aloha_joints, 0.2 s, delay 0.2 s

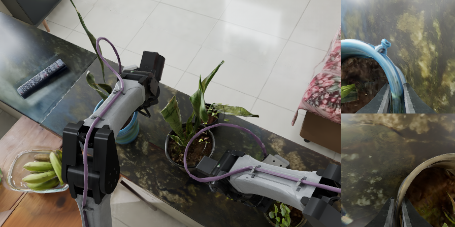R joints 58 121 84 -72 25 101, 229 -79 64, 20 -47 -86, -66 -71 24, 8. L joints -11 124 99 -49 -34 -32, 482 313 115, 33 51 -80, 50 -81 -31, 12. Camera -37 6 947, 49 19 -85, 8 -98 -17
[-0.188, 2.166, 1.722, -0.853, -0.591, -0.561, 0.14, 1.010, 2.119, 1.475, -1.253, 0.434, 1.767, 0.09]

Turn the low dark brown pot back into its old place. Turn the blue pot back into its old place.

[-0.198, 2.084, 1.594, -0.736, -0.561, -0.440, 0.00, 1.035, 2.094, 1.486, -1.238, 0.467, 1.651, 0.00]
